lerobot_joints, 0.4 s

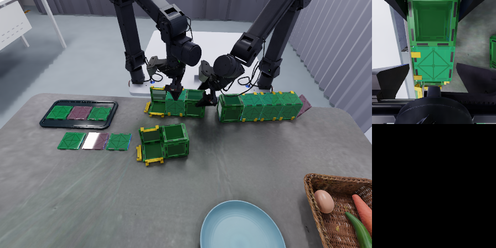R joints 49 94 67 -64 4 142, 184 -95 100, 1 0 -100, 100 -2 1, 87. L joints -47 87 46 -15 28 37, 185 -11 76, -3 -67 -74, 100 -3 -2, 81. Camera 787 -32 560, -69 -3 -73, -5 100 1
{"right_j1.pos": 49.2, "right_j2.pos": 94.0, "right_j3.pos": 66.5, "right_j4.pos": -64.4, "right_j5.pos": 3.6, "right_j6.pos": 141.7, "right_grip.pos": 99, "left_j1.pos": -47.0, "left_j2.pos": 87.3, "left_j3.pos": 45.8, "left_j4.pos": -14.7, "left_j5.pos": 27.8, "left_j6.pos": 37.2, "left_grip.pos": 93}

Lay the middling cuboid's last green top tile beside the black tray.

{"right_j1.pos": 49.1, "right_j2.pos": 94.0, "right_j3.pos": 65.4, "right_j4.pos": -63.5, "right_j5.pos": 3.4, "right_j6.pos": 141.7, "right_grip.pos": 99, "left_j1.pos": -47.0, "left_j2.pos": 87.3, "left_j3.pos": 45.8, "left_j4.pos": -14.7, "left_j5.pos": 27.8, "left_j6.pos": 37.2, "left_grip.pos": 57}
